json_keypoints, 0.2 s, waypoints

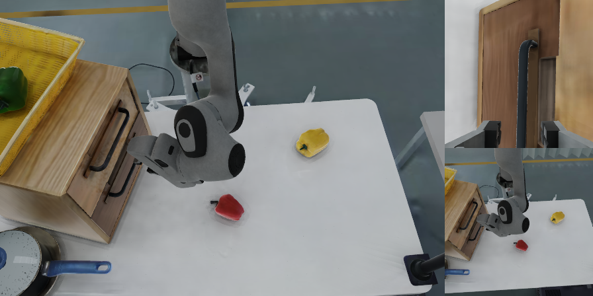R 548 -164 154, -30 -79 -53, -16 -51 85, 35. Camera 981 12 997, -48 2 -88, 9 100 -2
{"arm": {"points": [583.8, -68.7, 218.4, 552.7, -149.8, 131.2, 543.7, -177.6, 177.5]}}

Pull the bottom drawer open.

{"arm": {"points": [591.6, -75.9, 209.2, 560.6, -160.0, 124.8, 550.8, -186.4, 173.0]}}
